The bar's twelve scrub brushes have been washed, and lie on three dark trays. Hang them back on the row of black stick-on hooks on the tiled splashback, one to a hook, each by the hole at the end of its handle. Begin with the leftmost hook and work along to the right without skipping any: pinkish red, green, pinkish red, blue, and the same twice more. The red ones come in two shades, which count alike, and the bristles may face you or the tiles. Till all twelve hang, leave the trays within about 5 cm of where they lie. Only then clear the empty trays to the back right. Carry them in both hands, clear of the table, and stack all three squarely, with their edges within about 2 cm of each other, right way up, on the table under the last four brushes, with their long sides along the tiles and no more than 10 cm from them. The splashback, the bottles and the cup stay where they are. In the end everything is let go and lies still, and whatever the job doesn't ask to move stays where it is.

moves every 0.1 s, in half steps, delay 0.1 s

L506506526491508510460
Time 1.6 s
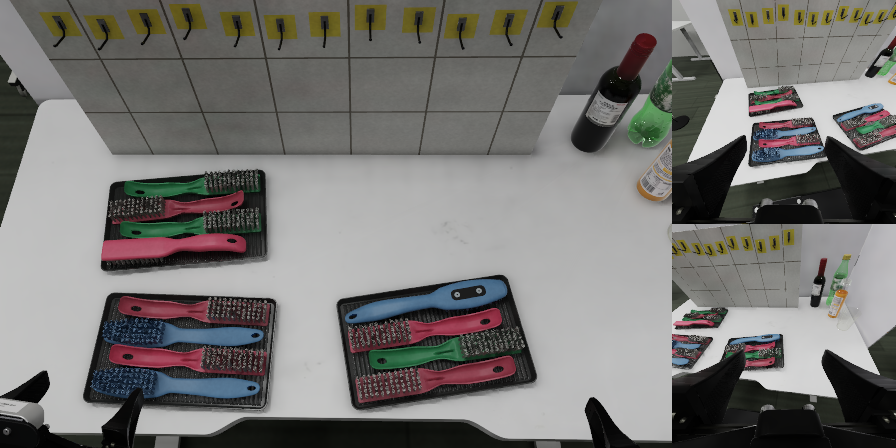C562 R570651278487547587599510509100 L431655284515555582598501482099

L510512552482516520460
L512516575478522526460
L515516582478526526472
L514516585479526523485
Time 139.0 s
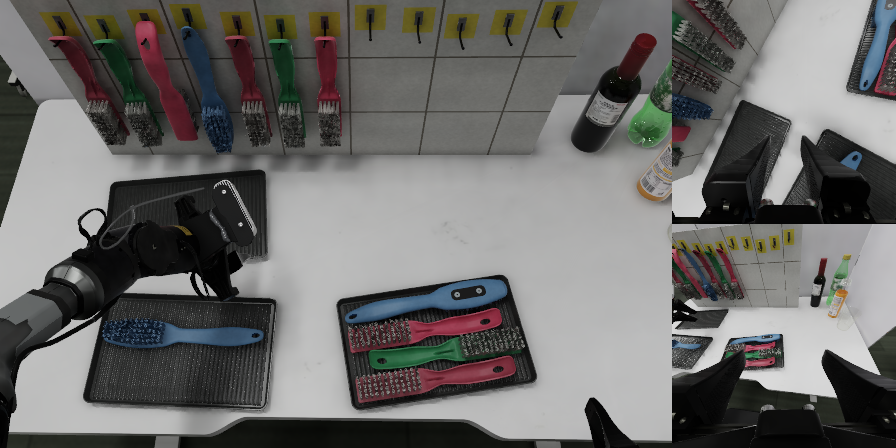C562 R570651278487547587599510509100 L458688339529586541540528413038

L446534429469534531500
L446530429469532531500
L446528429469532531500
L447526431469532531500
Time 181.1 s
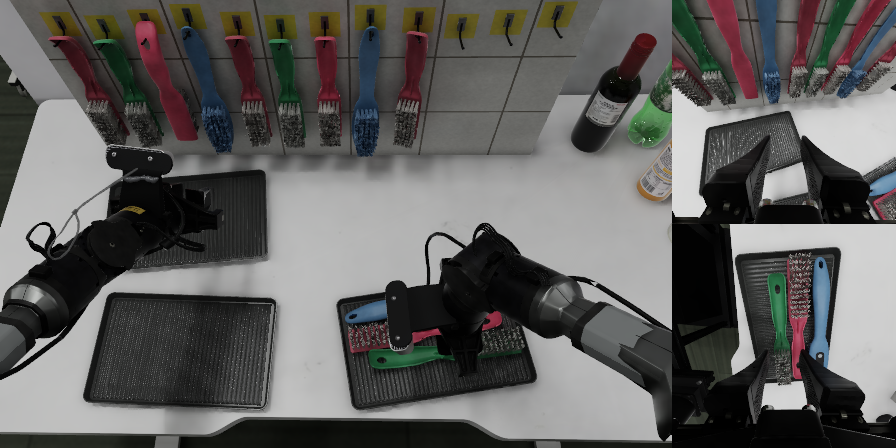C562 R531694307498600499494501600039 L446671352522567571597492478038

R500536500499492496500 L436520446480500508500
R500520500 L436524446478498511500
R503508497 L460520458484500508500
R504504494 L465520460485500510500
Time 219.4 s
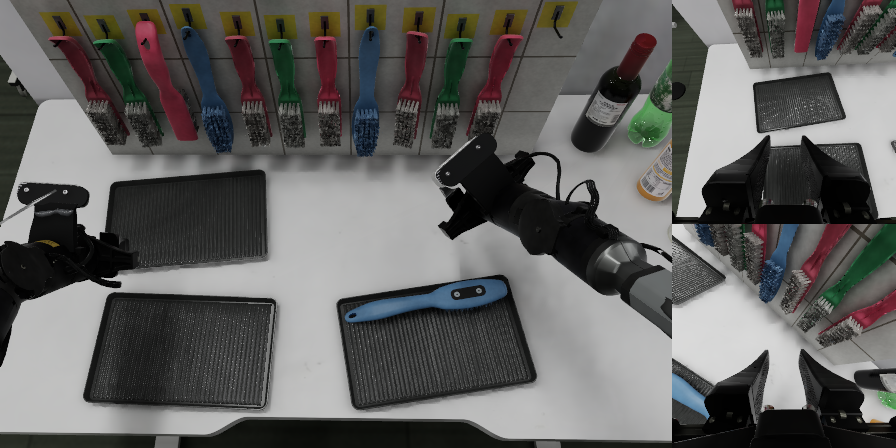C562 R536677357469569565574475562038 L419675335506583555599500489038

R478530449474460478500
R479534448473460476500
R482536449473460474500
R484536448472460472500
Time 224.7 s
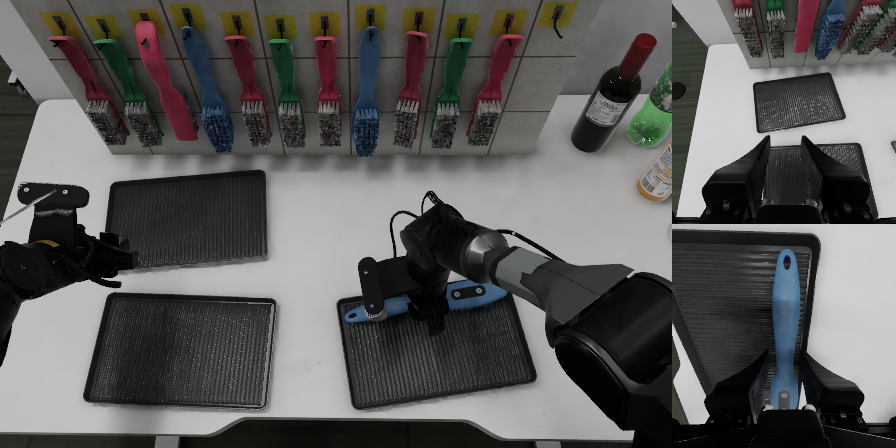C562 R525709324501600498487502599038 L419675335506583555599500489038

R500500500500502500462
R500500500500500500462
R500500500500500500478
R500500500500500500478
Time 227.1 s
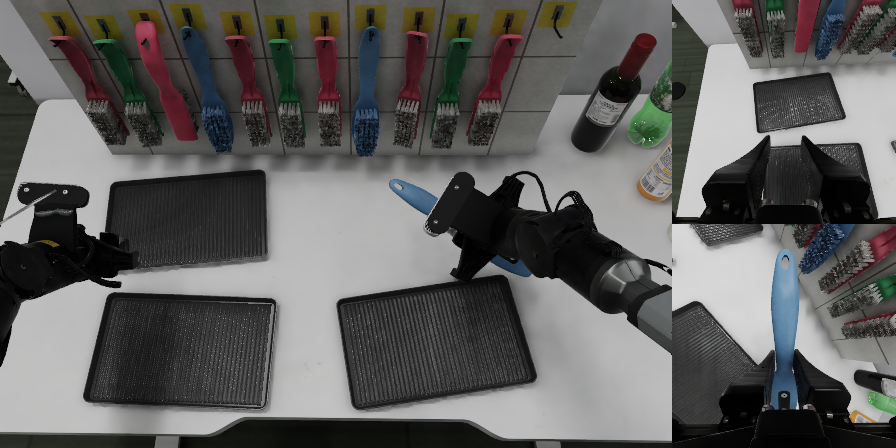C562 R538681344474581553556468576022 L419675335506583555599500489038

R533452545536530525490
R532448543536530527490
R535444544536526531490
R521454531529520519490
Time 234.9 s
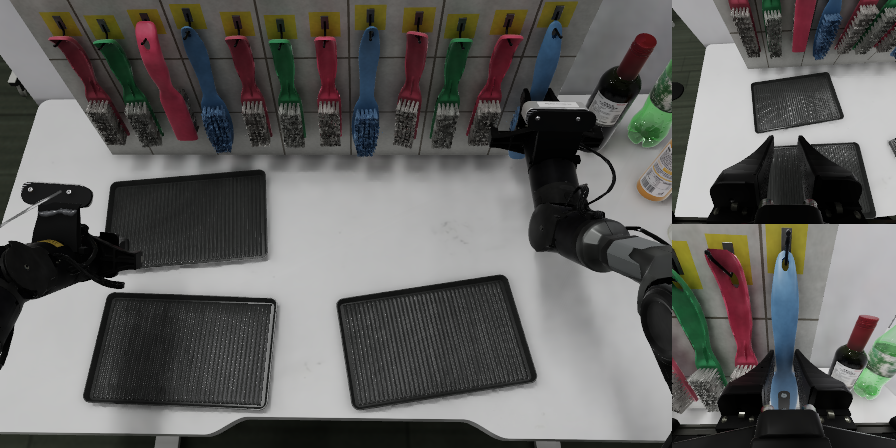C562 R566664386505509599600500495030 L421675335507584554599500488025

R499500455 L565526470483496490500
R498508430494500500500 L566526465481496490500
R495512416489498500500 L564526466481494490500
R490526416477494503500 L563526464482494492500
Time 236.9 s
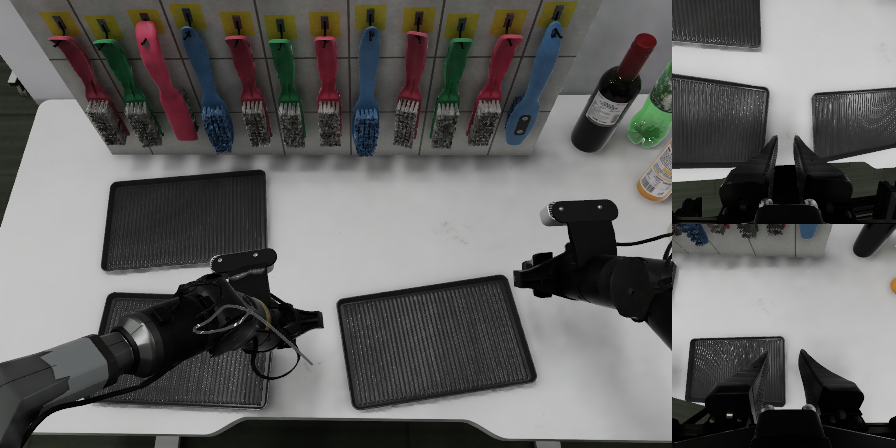C562 R563684326483588544598514511037 L478693309517597519598482505020

R494536420451490502500 L565516468493490498500
R495548429451490502500 L565516468492492497500
R496558435451490500500 L561516469492492497500
R497546454466492501500 L542510481497494497500
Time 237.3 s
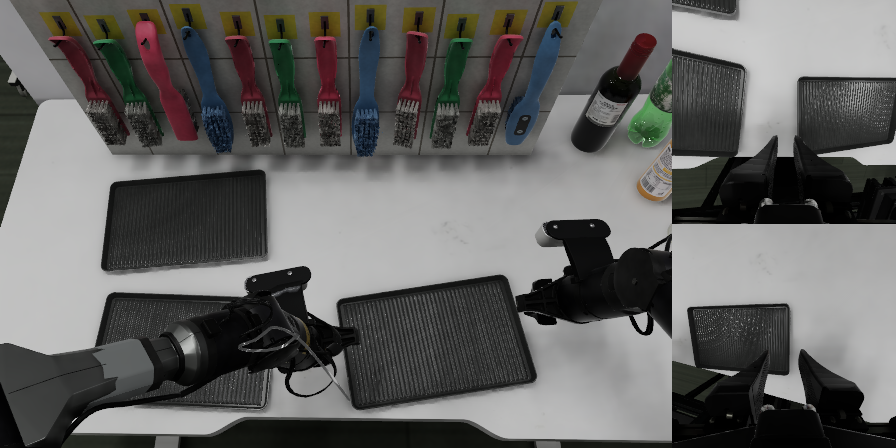C562 R563690314480596520598518511037 L488696303517597515598481510020

R496542463472492500500 L536512483497494497500
R498542468477494501500 L535514484497494497500
R498542468477494501500 L537514485
R497538471479496502500 L534510489
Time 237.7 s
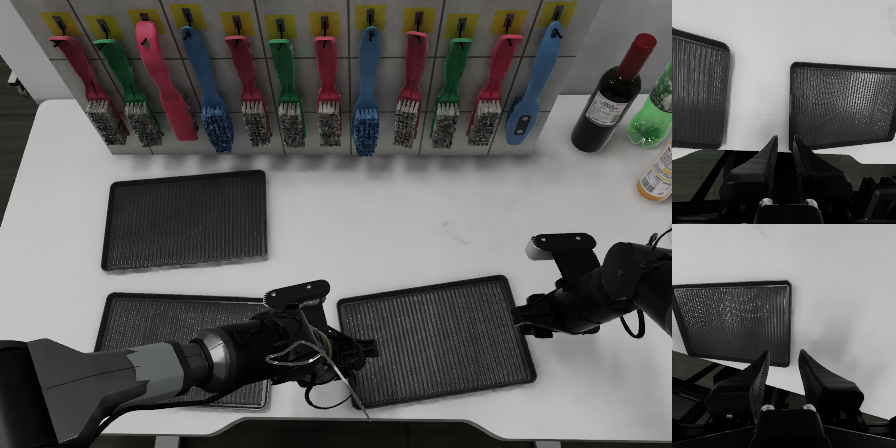C562 R563696310480598506597519511037 L494698299517598513597482513020

R497534475486496501500 L525512497
R496530480490498502500 L514514503
R497528482492498501500 L509516505
R498528484494500500500 L507516506
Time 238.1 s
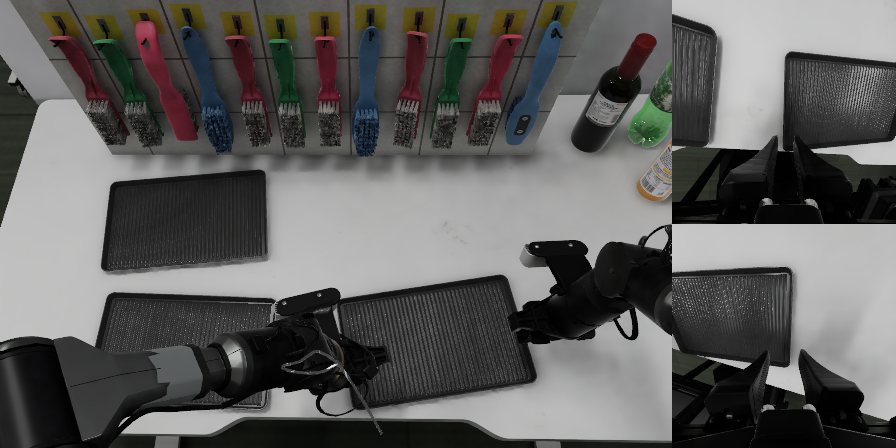C562 R562700309480598500597520512037 L497701297517598512597481514020

R498528484 L503518503
R498526484 L501522502
R498522484 L498518501
R498516484 L498512501
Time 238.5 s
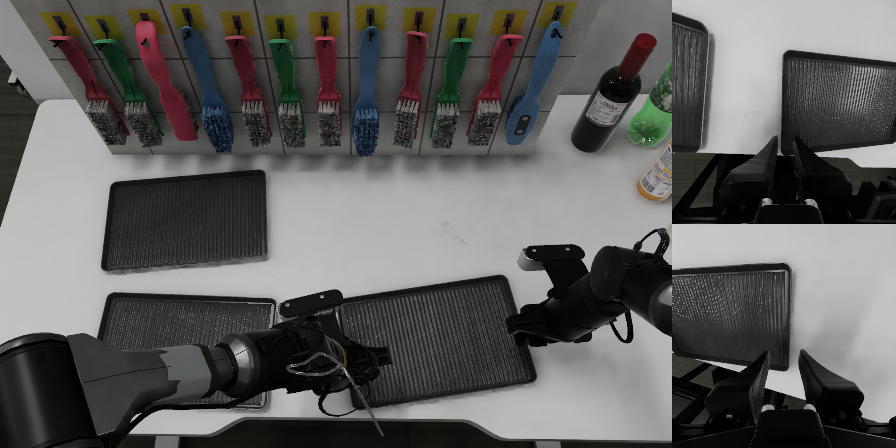C562 R562703309480598500597520511037 L498703298518598513597480514020

R498512484 L498506501
R498510484 L499504503
R498510484 L498504501
R499508486
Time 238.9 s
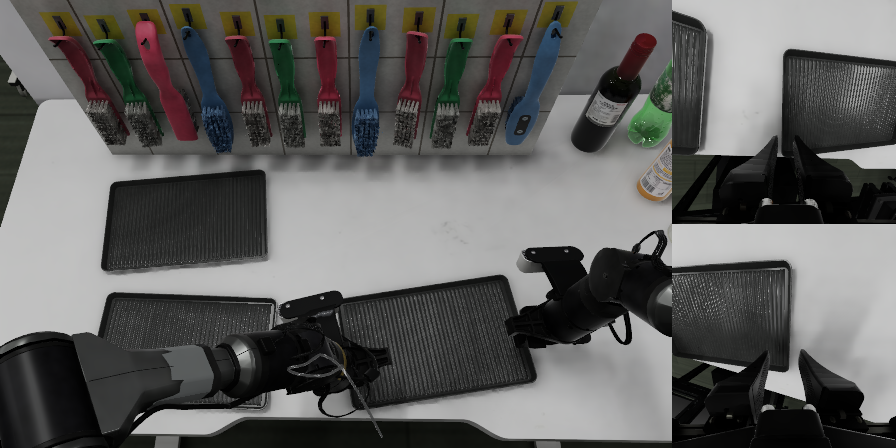C562 R562704308480598500597520511037 L497704298518597513597480514020

R499506492
R500502496
hold
hold
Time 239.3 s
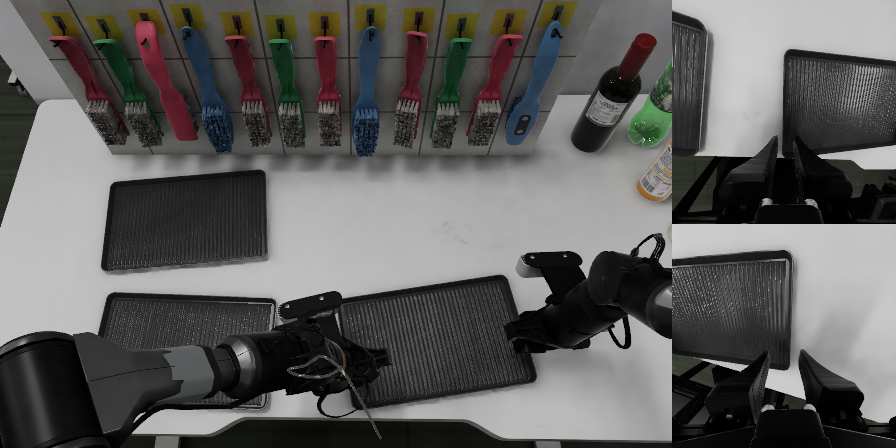C562 R562705307479598498597521511037 L497704298518597513597480514020

hold
R506508504500500500480
R514518507500502500480
R509522507500502500491 L500514504
R502520506 L498526507503500501500
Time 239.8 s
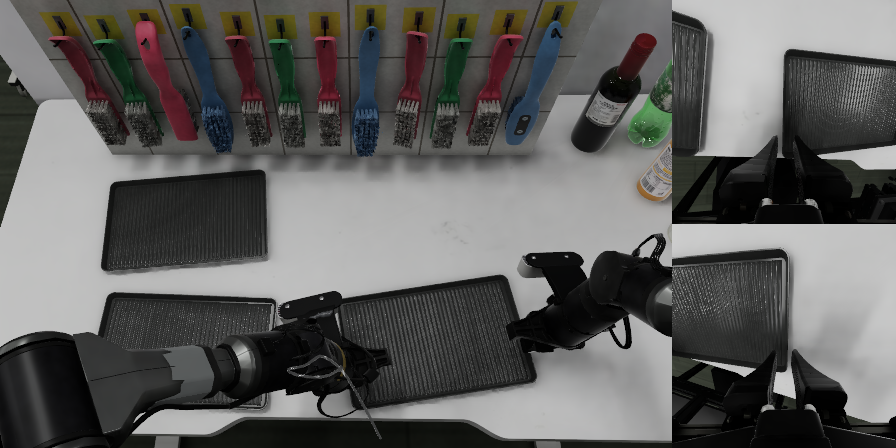C562 R563707307479598498597521511018 L497705298518597513597480514020

R496516501 L497528510
R496516500 L499526509
R496516500 L501520508
R496514501 L503518507
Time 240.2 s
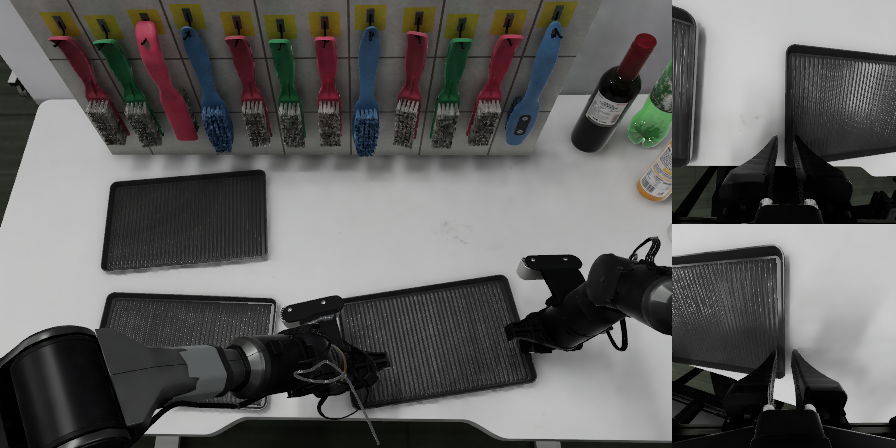C562 R563709307479598498597521510018 L497709298517597514597481513020

R496514501 L503516507
R494514500 L502516506
R494514500 L502514506
R494514500 L503512507
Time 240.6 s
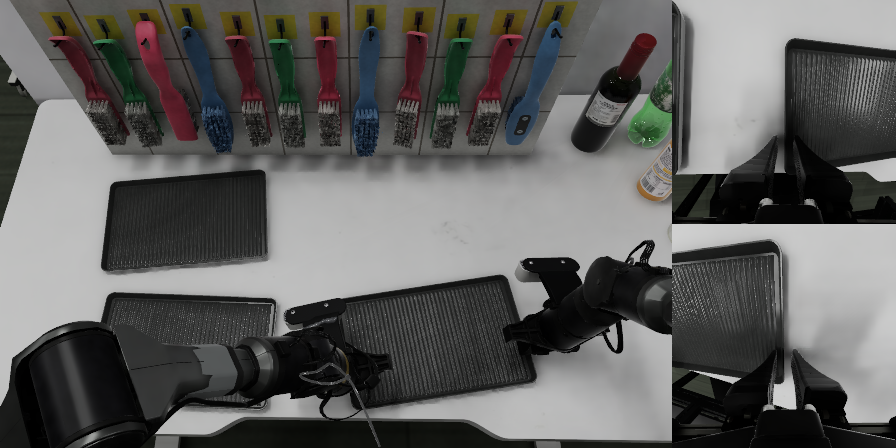C562 R563712308479598498597521509018 L498712299518597514597481512020

R496510500 L500508506
R496506500 L500502506
R496502500 L500500506
L500500506
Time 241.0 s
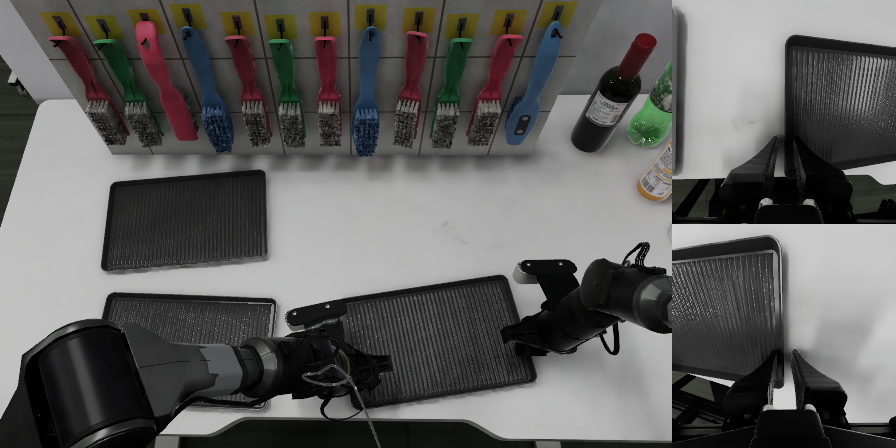C562 R563713308479598498597521509018 L498713299518597514597481512020

L500500506
L500500506
L500500504
L500500504
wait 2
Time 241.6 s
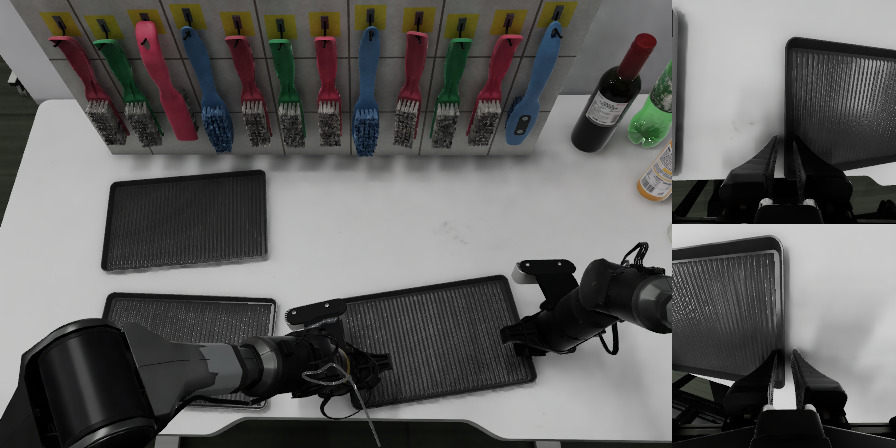C562 R563713308479598498597521510018 L498713299518597514597480513020

R500500500500498500482 L498500501500500500481
R500500500500498500482 L500500500500500500481
R500500500500500500495 L502498499500502500494
hold
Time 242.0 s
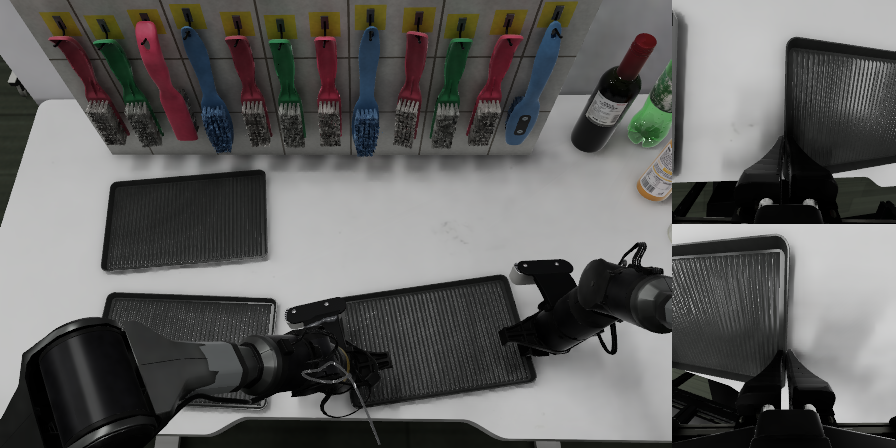C562 R562713308479598498597521512005 L498713300518597515597480513004

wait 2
R502484499 L499484498
R502470499 L499470498
R505450513 L504450516
R507434528502504499496 L506434532500502500497
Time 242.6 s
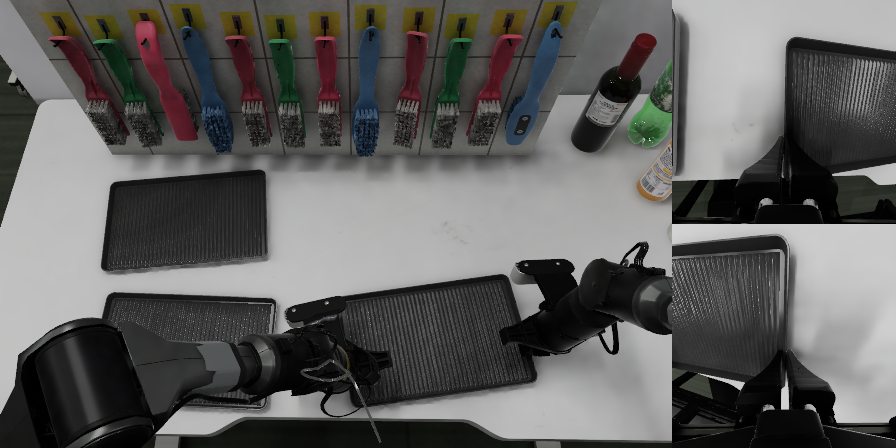C562 R562712307479598498597521511005 L498712300518597514597480513004

R512440547502506499496 L513440555502506499497
R516452558502508499496 L515452570502506499497
R519466565502508499496 L518464577502508499497
R521476569500508500496 L521476580500508500497
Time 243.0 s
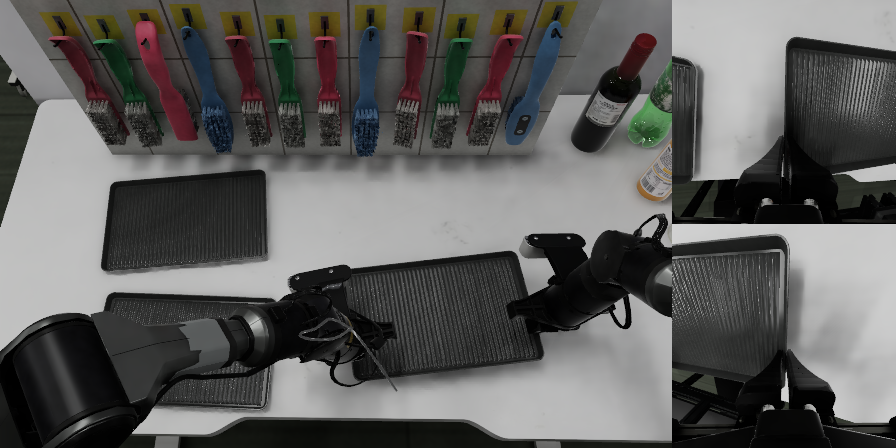C562 R564704315479598500597521509005 L500704309518597515598481510004

R523484568499508498496 L521486580499508498497
R523486568499508498496 L521488580499508498497
R522490567499508498496 L521492580499508498497
R522490567500508500496 L521492580500508500497
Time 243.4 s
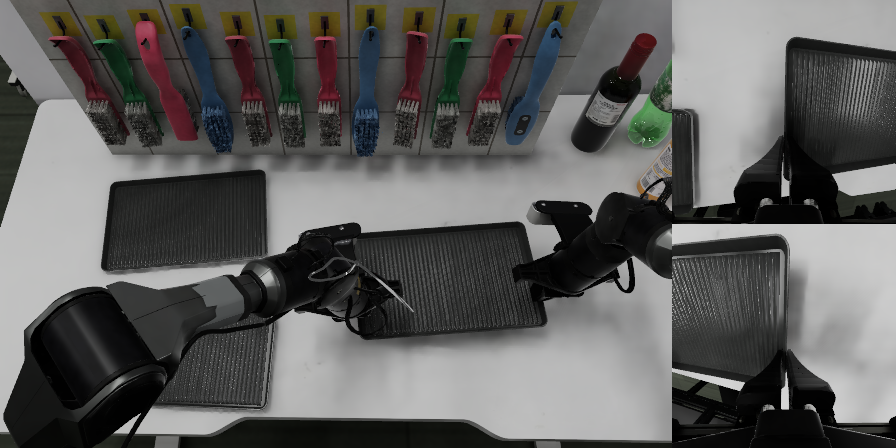C562 R567703326479598500598521504005 L503703323519597514598481506004

R522492567500508500496 L521494580500508500497
R522494567500508500496 L521496580500508500497
R522496567499508498496 L520500578500508500497
R520498567501508497496 L520502578500506500497
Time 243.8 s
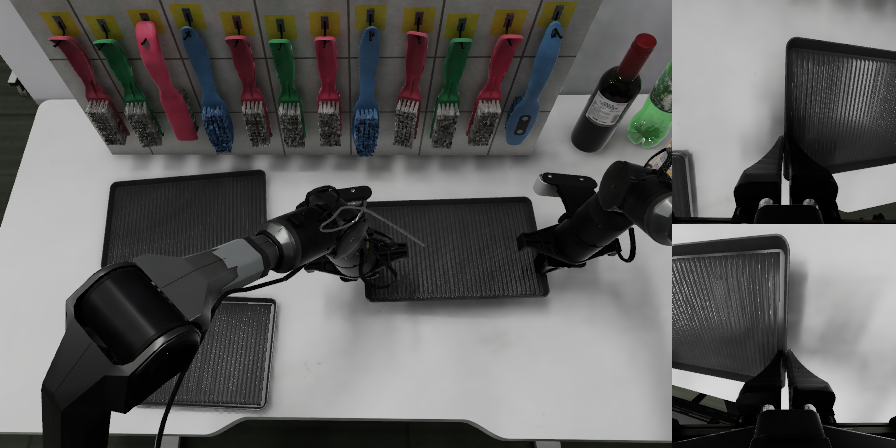C562 R570704337479598501598521500005 L506703337519597513598481501004

R521500565501508497496 L519508576500506500497
R519502559499508498496 L517508571500506500497
R516500541499506498496 L513506549
R513504533 L510510537
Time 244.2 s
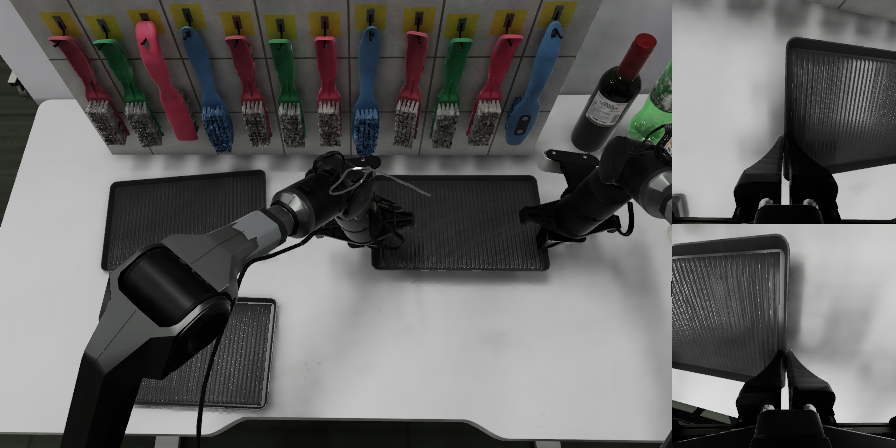C562 R573706348479598503598521496005 L509706350519597513598481497004

R513506532 L508512531
R513508532 L507514529
R511504528 L508512525499500498497
R511500522 L505506519
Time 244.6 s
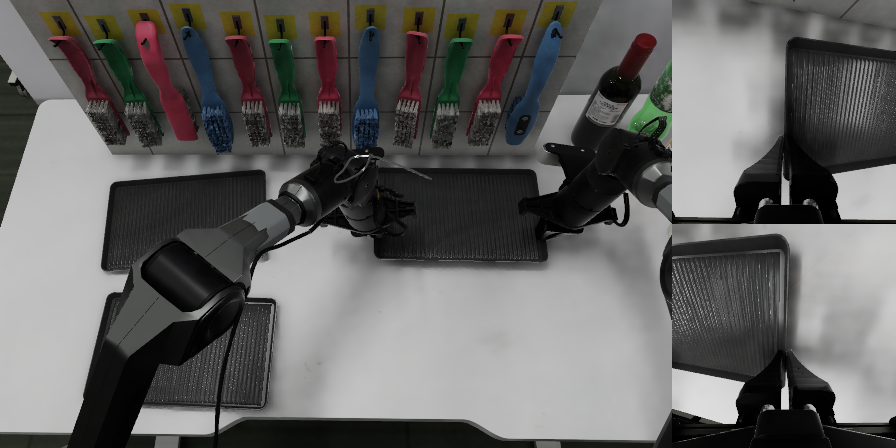C562 R575710353479598502598521495005 L510710356519597512598481496004

R510498513 L504504511
R507500508 L504506505
R505496507 L503504503
R505498507 L503504503
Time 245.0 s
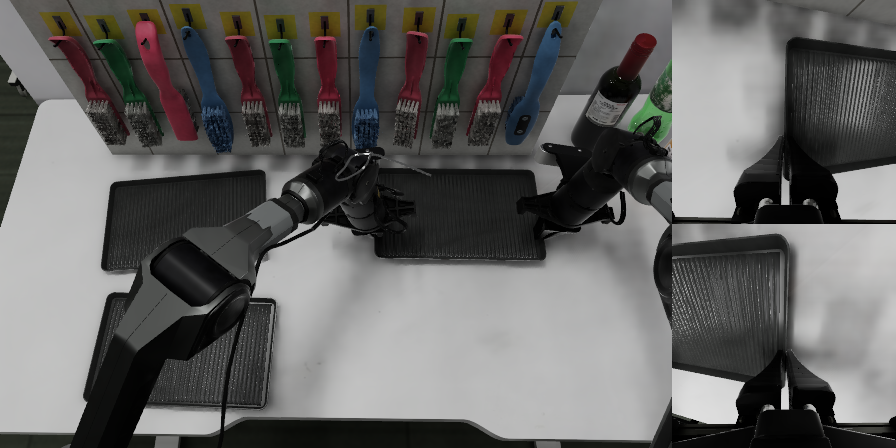C562 R575712354479598501598521495005 L510712357520598511598481497004

R506498509 L503504503
R506498509 L504504505
R505498507 L502504506
R505498507 L501504504
